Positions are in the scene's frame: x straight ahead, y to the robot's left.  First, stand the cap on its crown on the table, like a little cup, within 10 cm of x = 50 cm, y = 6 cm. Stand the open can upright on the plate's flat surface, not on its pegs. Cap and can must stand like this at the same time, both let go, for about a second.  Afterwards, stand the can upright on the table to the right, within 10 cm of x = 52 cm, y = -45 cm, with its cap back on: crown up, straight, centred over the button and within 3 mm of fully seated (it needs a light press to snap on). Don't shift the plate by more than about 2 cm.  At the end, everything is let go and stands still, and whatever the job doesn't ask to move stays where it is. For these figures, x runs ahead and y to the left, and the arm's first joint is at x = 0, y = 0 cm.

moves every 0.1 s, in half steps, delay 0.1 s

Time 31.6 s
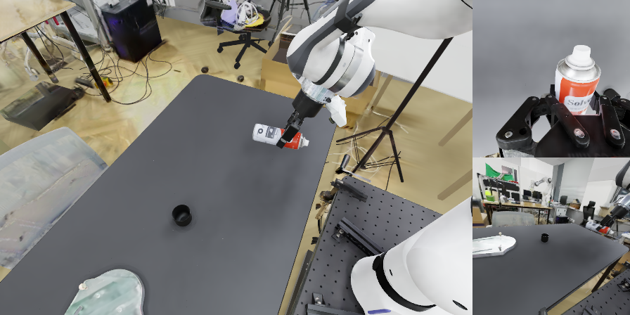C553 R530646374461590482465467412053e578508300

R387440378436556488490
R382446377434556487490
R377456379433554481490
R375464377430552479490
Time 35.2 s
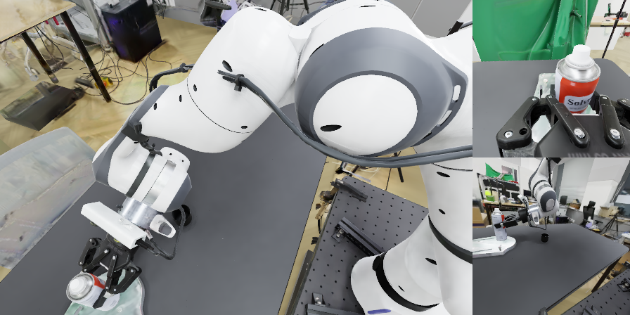C553 R420649270453535419414500550053e528537306

R503494499
R503496499
R503496499
R503496499
R503496499
R503496499
R503502499
R503510499
R503518499
R503524499
R503530499
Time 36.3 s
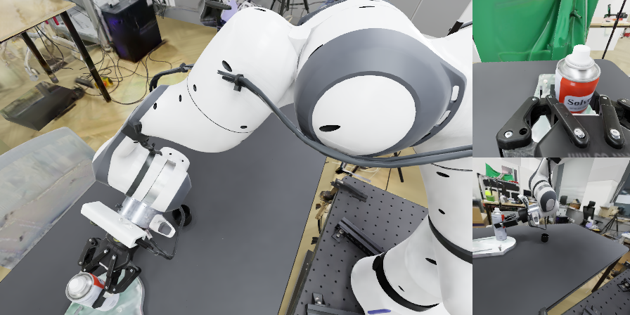C553 R420649270453534419413500550053e528537306

R503528499
R500530500
R499530502
R496528502
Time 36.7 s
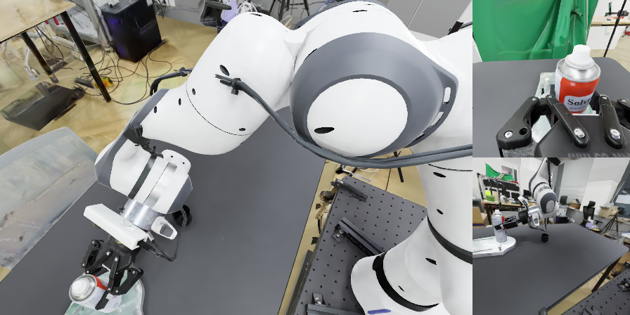C553 R420651269453534418413502550053e527538307

R495528504
R494526506
R492522504504500505490
R492520504504500505490
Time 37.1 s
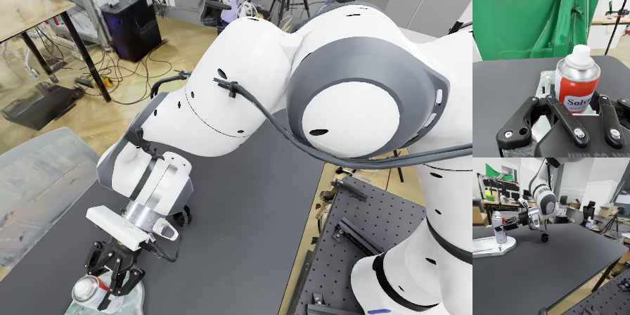C553 R421653269454534418414502550053e527539307

R493516503504500505490
R493516503504500505490
R493516503
R495516504
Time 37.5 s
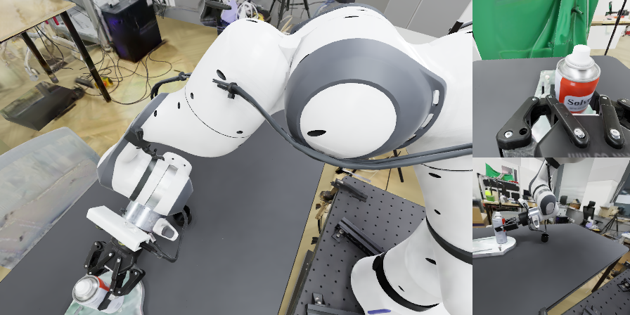C553 R420654269453534418413501550053e526540307

R496512502
R496508502
R497504501
hold
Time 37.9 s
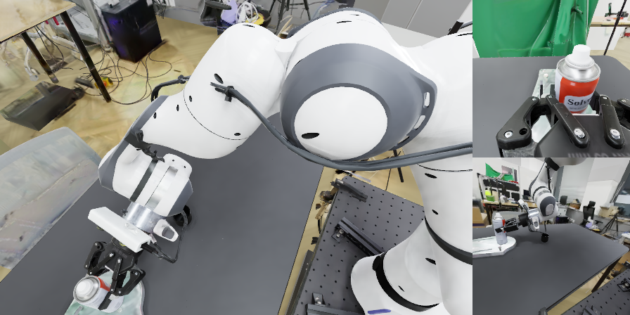C553 R420655270453534419413500550053e526541308

hold
hold
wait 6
R503502499501500498534
R503502499501500498534
